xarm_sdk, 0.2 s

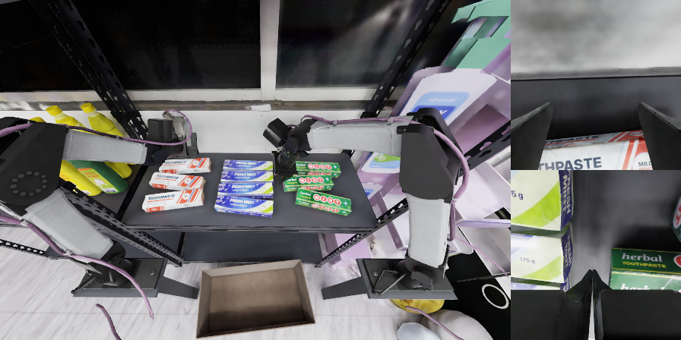R 308 -71 35, 28 13 -95, 6 -99 -12, 0. L 446 316 55, 83 -3 -56, -4 -100 0, 86. Camera -80 11 568, 63 2 -77, 1 -100 -2
right.set_servo_cartesian([308.1, -71.1, 34.7, -173.0, -16.6, 1.6])
right.set_gripper_position(0)
left.set_servo_cartesian([446.1, 315.7, 54.9, -179.9, -56.0, -2.3])
left.set_gripper_position(841)

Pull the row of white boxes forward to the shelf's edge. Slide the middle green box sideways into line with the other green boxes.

right.set_servo_cartesian([310.2, -92.4, 23.8, -180.3, -17.1, 3.3])
left.set_servo_cartesian([434.3, 316.6, 29.4, -180.3, -50.7, -2.6])
left.set_gripper_position(849)
